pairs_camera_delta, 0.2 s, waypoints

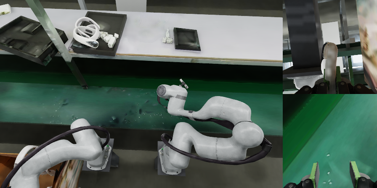R 303 2 1185, 54 6 84, 55 74 -40, 54. L -456 701 1036, 8 -64 76, -99 -15 -2, 12. Camera 1211, 1 -49 -87

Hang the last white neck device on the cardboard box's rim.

R: position x=+0 y=+0 z=+0 rotation rx=+0.0 ry=+0.4 rz=+0.0 grip=-1 | L: position x=-3 y=+5 z=+3 rotation rx=-0.7 ry=-1.0 rz=-0.2 grip=-6
